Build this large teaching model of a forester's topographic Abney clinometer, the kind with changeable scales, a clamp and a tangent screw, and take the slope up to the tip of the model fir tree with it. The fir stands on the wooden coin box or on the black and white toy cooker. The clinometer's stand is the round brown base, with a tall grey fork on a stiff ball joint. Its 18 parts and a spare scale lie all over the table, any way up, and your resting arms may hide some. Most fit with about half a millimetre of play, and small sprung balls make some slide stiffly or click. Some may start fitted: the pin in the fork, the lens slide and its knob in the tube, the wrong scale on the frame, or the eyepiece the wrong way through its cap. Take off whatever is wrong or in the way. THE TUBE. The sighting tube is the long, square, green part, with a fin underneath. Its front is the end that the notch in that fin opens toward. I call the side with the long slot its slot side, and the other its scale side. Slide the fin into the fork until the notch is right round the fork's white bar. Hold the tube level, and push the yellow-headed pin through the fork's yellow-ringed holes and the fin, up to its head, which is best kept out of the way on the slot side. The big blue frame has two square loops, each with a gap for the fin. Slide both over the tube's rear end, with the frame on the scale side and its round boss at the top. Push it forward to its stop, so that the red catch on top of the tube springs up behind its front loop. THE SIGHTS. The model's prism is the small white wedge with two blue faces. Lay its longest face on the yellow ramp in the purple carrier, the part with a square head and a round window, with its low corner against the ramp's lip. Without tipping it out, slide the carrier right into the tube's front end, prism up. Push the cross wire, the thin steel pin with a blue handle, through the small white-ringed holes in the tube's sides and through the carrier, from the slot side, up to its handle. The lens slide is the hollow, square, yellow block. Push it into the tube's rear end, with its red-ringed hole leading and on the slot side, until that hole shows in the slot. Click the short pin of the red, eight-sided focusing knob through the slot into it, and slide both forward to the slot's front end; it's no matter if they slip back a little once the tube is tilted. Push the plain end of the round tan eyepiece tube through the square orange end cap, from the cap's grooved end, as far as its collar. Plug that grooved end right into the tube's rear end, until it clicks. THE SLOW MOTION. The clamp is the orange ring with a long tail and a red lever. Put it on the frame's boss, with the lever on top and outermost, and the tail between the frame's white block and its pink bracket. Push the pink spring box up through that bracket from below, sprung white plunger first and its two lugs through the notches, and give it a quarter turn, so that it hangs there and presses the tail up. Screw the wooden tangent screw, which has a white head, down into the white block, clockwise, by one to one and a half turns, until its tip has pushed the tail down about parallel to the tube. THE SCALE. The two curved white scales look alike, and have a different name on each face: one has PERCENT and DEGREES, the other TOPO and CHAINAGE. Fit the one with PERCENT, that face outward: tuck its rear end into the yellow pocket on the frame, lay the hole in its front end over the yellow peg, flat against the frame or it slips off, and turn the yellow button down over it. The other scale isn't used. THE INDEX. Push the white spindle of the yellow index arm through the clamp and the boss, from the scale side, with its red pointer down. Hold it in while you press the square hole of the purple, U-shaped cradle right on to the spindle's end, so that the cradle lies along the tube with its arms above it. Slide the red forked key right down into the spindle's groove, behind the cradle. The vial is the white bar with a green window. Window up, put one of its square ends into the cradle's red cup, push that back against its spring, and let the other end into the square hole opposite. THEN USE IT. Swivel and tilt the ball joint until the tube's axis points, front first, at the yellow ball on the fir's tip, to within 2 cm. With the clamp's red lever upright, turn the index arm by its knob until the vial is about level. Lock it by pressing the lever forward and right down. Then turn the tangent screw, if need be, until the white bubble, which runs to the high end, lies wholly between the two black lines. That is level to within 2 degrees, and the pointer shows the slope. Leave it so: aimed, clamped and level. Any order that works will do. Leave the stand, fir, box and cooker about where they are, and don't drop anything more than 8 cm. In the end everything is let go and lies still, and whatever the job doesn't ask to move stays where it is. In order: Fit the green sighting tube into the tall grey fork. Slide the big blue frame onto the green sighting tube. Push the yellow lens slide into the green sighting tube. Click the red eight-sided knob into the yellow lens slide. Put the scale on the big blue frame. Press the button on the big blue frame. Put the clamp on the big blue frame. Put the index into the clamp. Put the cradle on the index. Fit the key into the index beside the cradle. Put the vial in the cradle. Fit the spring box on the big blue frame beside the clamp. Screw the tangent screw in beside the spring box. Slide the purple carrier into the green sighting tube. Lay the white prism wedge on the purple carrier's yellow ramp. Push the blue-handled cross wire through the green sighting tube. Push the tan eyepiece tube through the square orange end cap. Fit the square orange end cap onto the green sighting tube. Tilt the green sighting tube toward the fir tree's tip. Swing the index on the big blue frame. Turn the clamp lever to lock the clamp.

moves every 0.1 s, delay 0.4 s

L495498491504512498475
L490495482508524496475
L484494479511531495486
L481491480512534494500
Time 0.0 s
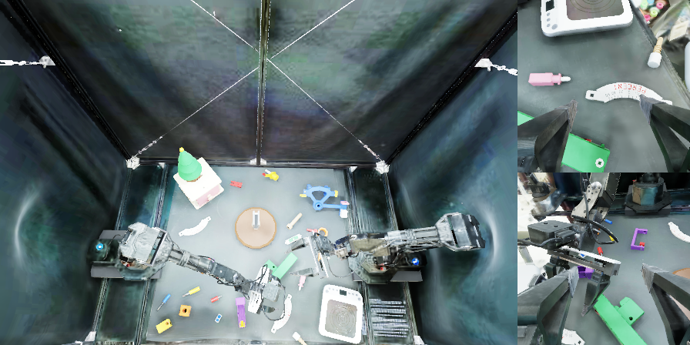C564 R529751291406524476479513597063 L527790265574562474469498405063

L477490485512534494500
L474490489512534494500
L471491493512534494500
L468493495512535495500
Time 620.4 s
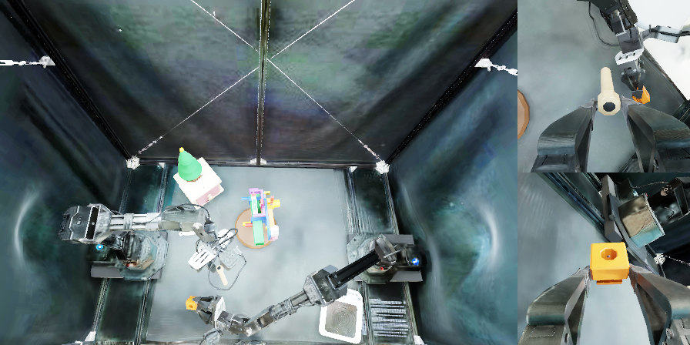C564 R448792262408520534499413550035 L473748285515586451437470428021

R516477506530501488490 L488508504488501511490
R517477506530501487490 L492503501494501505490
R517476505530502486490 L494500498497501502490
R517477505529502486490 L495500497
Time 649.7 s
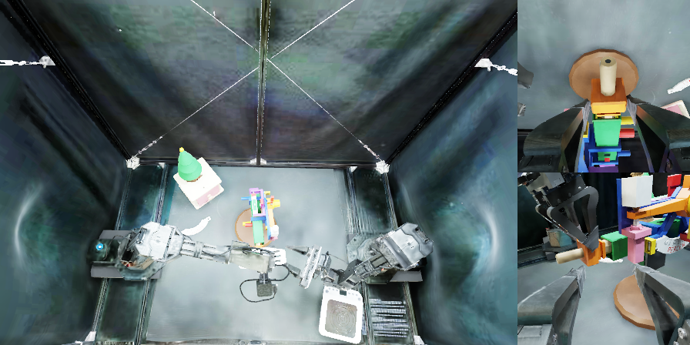C564 R527764301409491540539509592048 L508766302497596527401501488036

hold
L500502501502501501490
L500503502503501502490
L500503502
L500500501
hold
L500498500
L501498500
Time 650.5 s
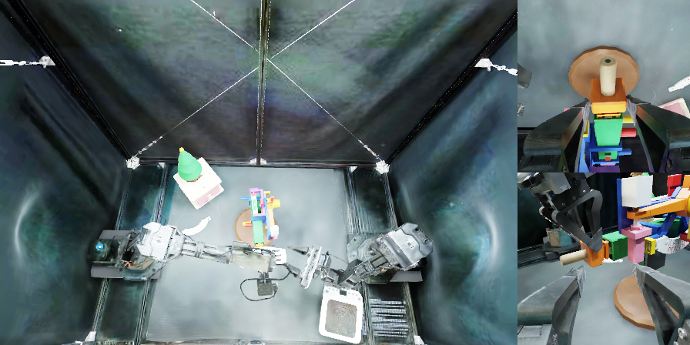C564 R527764301409491540539509592048 L508767304496596529401499488036

L500498500
L500499500
hold
L500499501
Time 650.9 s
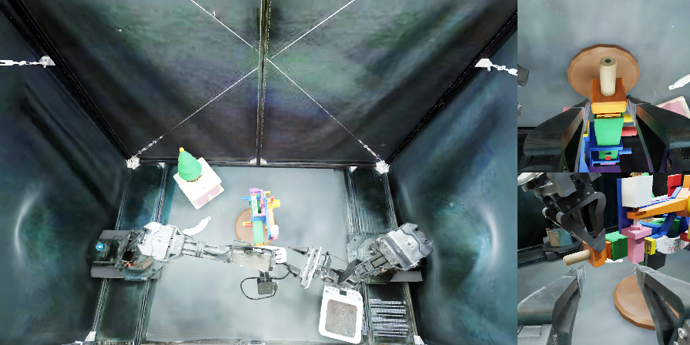C564 R527764301409491540539509592048 L508767305496596529401499488036

L499498503
L499499503
L499498502
L499498501
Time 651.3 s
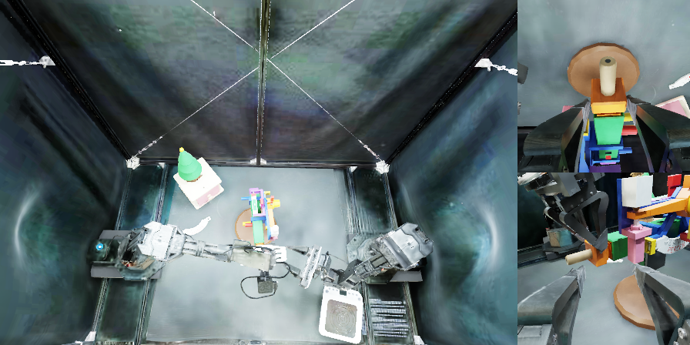C564 R527764301409491540539509592048 L508767305496596529401499488036

L499498501
L499497501
L499497501
L499498501
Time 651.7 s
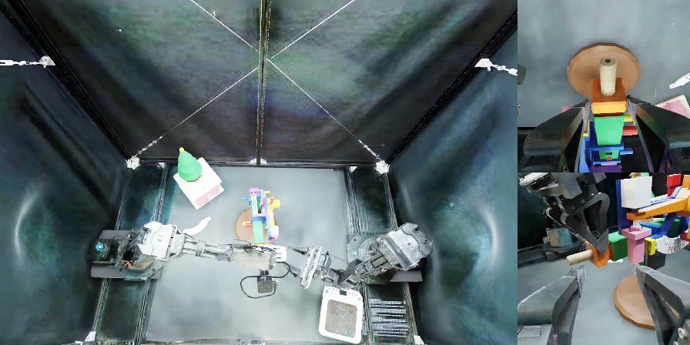C564 R527764301409491540539509592048 L508767306496596529401499489036

L499498501
L499498499
L500498499
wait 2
L500498500
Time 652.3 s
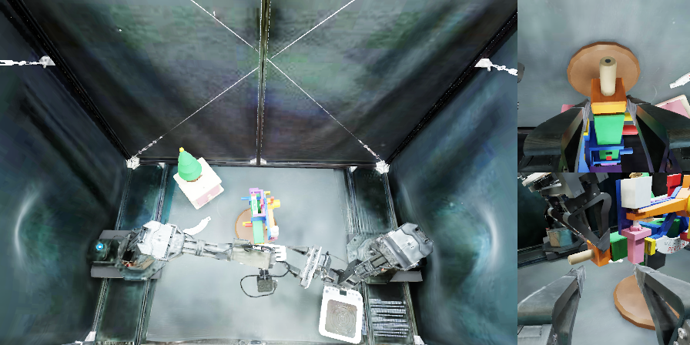C564 R527764301409491540539509592048 L508767306496596529401499489036

hold
hold
L500499499
L500499499
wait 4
L500500502
L499500505
L499500507501499500490
L499501509
L499502509
L499501507
L499501506
L500501504
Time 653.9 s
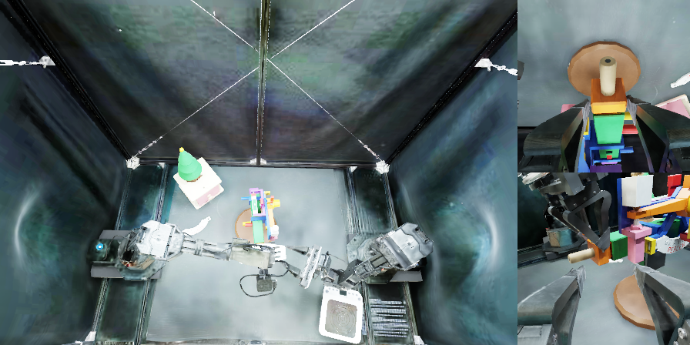C564 R527764301409491540539509592048 L507767307496596529401499489036

L500501502
L499500503
L500500503
L500500503
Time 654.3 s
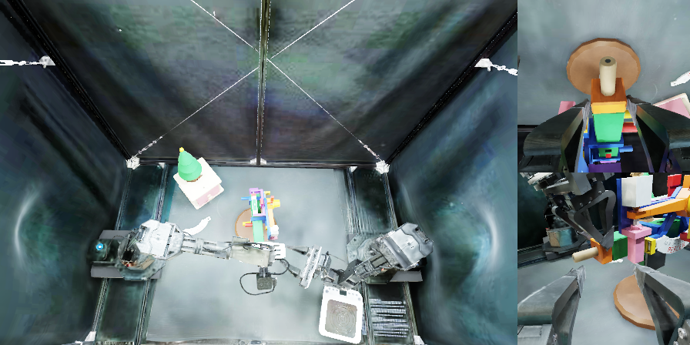C564 R527764301409491540539509592048 L507767308496595529401500488036

L499501502
L500501502
L500500502
L500500502
L500501502
hold
L500501502
L500500502
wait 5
R511500499 L500501501500500500517
R521500499 L500500501500500500517
R530499499 L500491498500500500515
R534497500 L500481488
R531497503 L504474485498502498500
R526498505 L508474483497503496500
R516499504 L520488478494509488500
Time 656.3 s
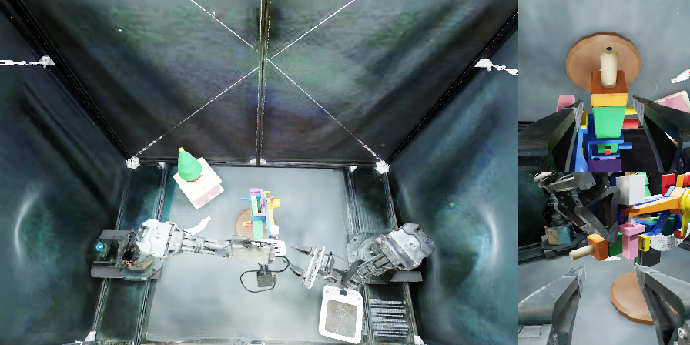C564 R533764301409492540539508592048 L507766311495595531401499487051

R508500502 L530501472491515481500
R503500501 L536501466488519473500
R502499502 L537498462487520469500
L534490459486518466500
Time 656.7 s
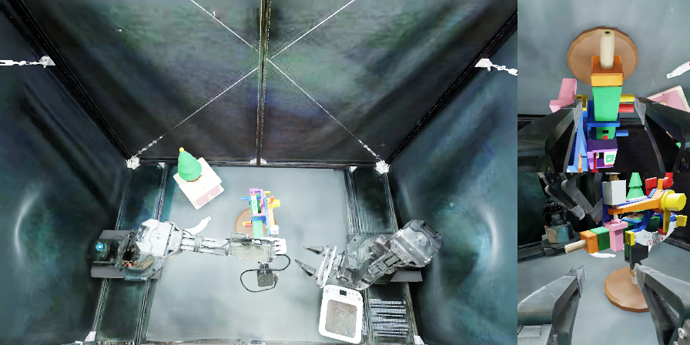C564 R542764302409491540539508592048 L509759309499596529401503487052

L531486458486517465500
L524477461486514464500
L518472463486512464500
L509465469487509463500
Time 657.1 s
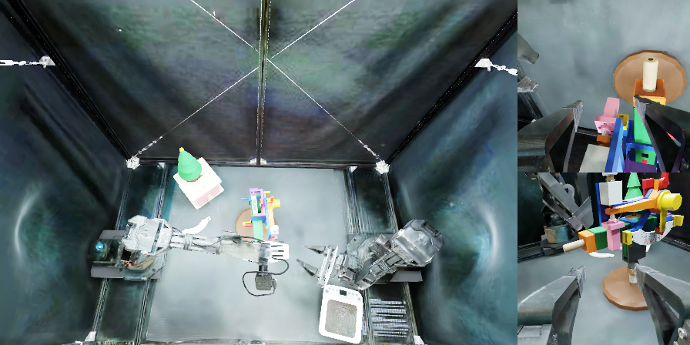C564 R542763303409491540539508591048 L521759302537592513407537505052

L503460475488507462500
L493455484489504461500
L486453491489501461500
L475451501490498461500
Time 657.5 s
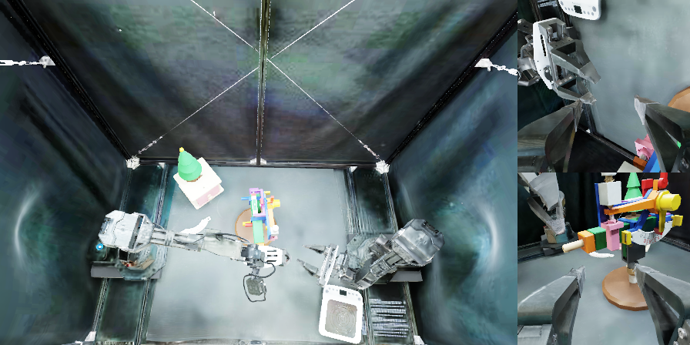C564 R542763303409491540539509591048 L528751293573568494432573509052

L467453509491495462500
L460458518491491465500
L456463521492491467500
L461484530500490475500
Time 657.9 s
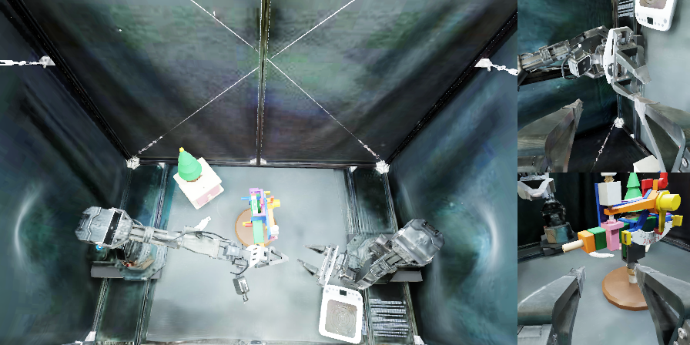C564 R543763303409491540539509591048 L524734291596526487474597504052

L468503539507487482500
L478531538510488495500
L485549530510491504500
L488562518508495511500
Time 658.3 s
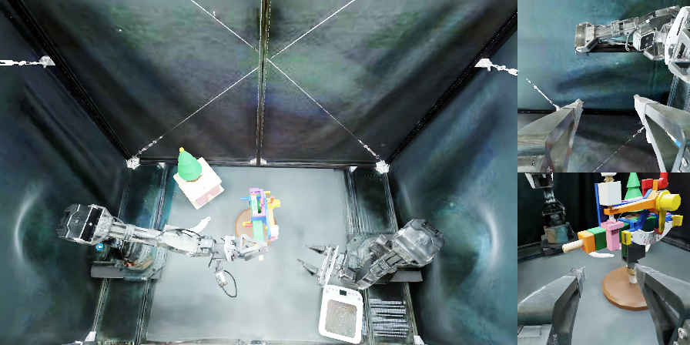C564 R543763303409491540539509592048 L509720300599485497515599498052

L488569511506497515500
L485570507504499516500
L481570506503499517500
L479565506502499516500
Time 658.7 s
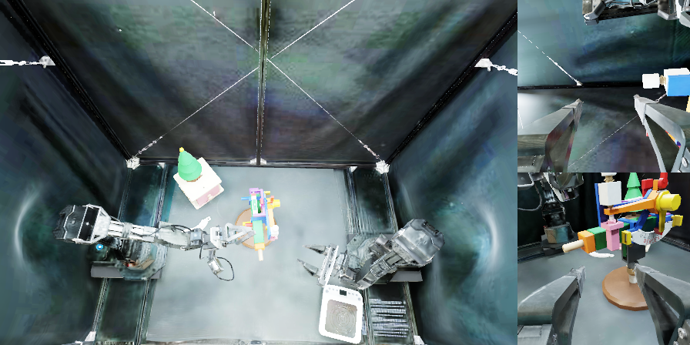C564 R543763303409491540539509592048 L501731313598483508516598514052

L479561504501499515500
L494550505493499508500
L509540506486498501500
L519529506482498495500
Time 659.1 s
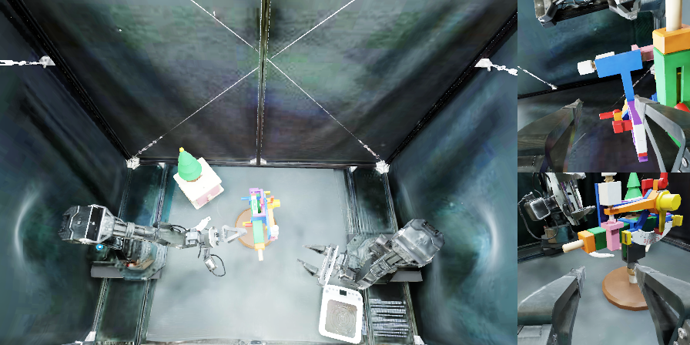C564 R543763303409491540539509592048 L494752317600501509497598520052

L525519504482499491500
L518510502488499493500
L510506499495500496500
L505504497
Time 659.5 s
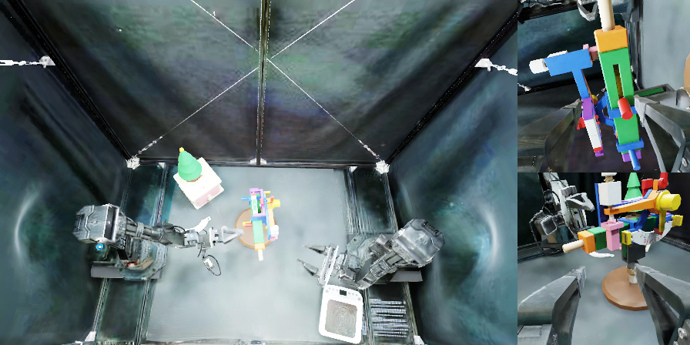C564 R543763303409491540539509592048 L494766320599506511493599508052

L504505497
L504505497
L503504497
L502503497
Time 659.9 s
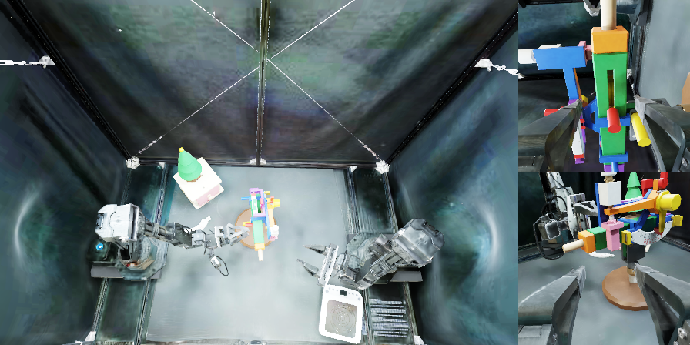C564 R543763303409491540539509592048 L497767321599501511499600500052

L502501497
L501501497
L501501497
hold
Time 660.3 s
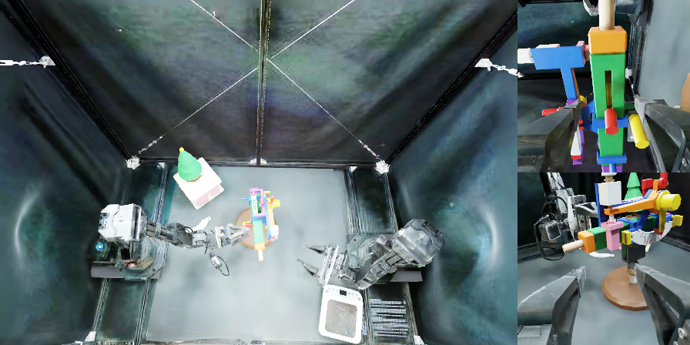C564 R543763303409491540539509592048 L498768322599501512500600499052

hold
hold
hold
hold
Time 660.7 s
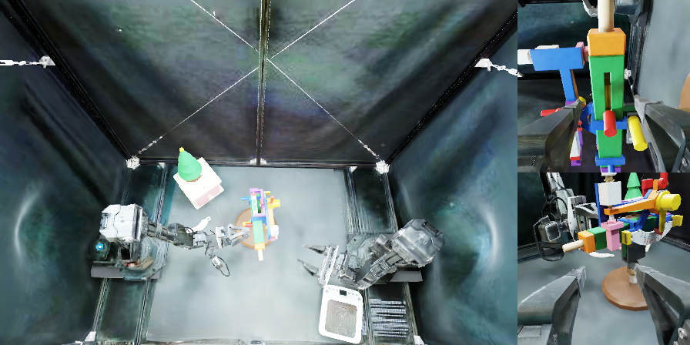C564 R543763303409491540539509592048 L498768321599501511500600498052

L507499500
L513498500499500500500
L514499500
L512500500
L510501501
L509501501
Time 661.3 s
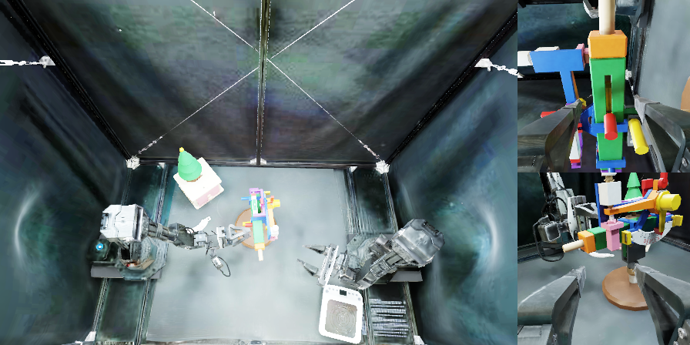C564 R543763303409491540539509592048 L500768321599500511500600498052

L508501501
L509501501
L509501501
L508500501
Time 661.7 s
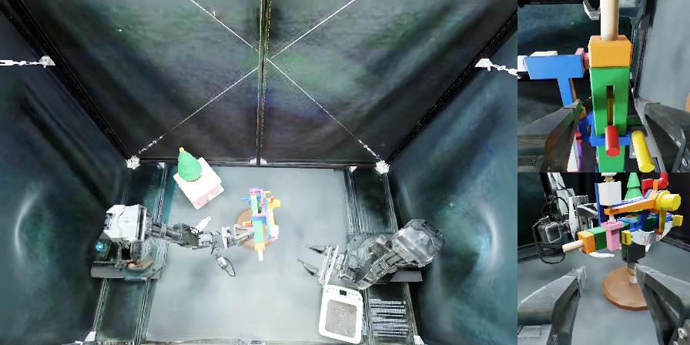C564 R543763303409491540539509592048 L504768321599500511500600497052

L504500502
L502499502
hold
hold
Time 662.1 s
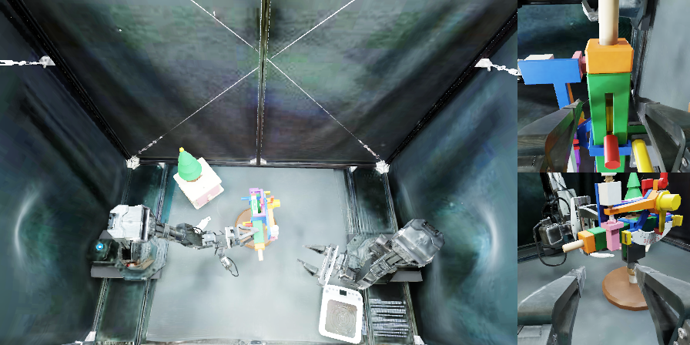C564 R543763303409491540539509592048 L507769321599500511500600497052

L500500501501500501494
L500499502501500500494
hold
L500498501
hold
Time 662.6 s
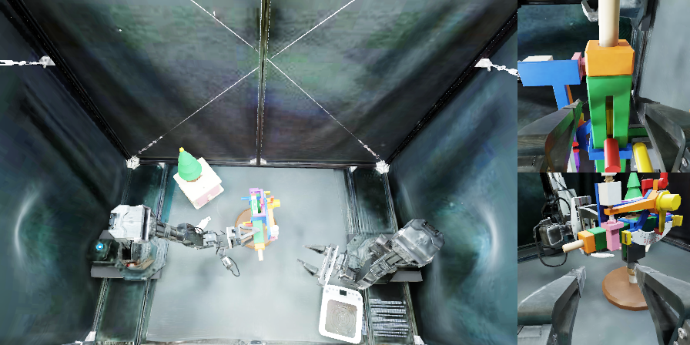C564 R543763303409491540539509592048 L508769321599501511499600497050

hold
L500499501501500500487
L500499501501500500487
L500500502500500500493
hold
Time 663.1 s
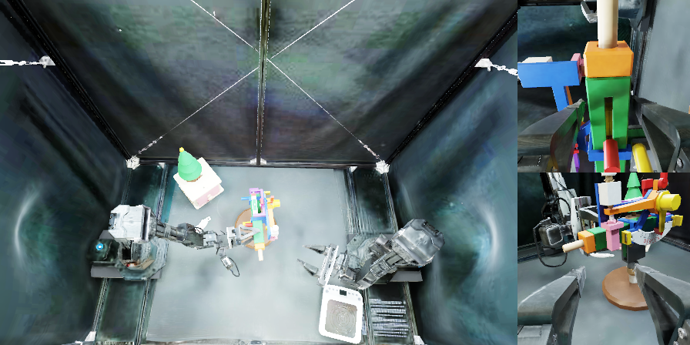C564 R543763303409491540539509592048 L508769321599501511500600497047

hold
hold
L499500501500499500464
L499500500500500500464
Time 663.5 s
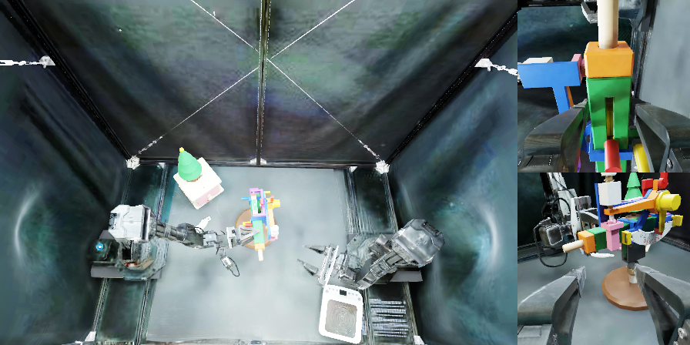C564 R543763303409491540539509592048 L508769321599501510500600498036

L499500501500500500465
hold
hold
hold
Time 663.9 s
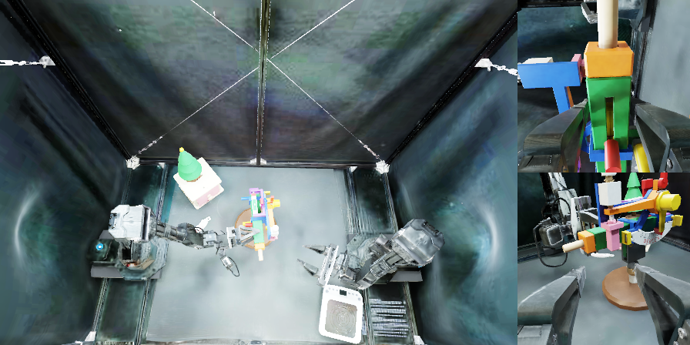C564 R543763303409491540539509592048 L508769321599501510500600498036

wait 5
L505501498503492501490
L510503496506485501490
L514505496509481502490
L516508496510480503490
L517509497510480504490
L517510498510480504490
L518510499509481505490
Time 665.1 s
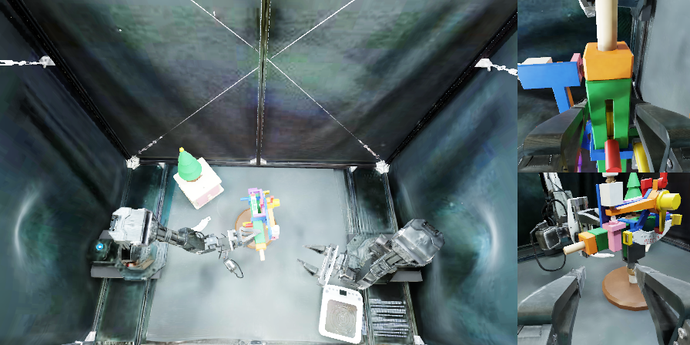C564 R543763303409491540539509592048 L509769321597500525499600503036

L518510500509481506490
L518511503508480506490
L518510504507480506490
L516509505506482506490
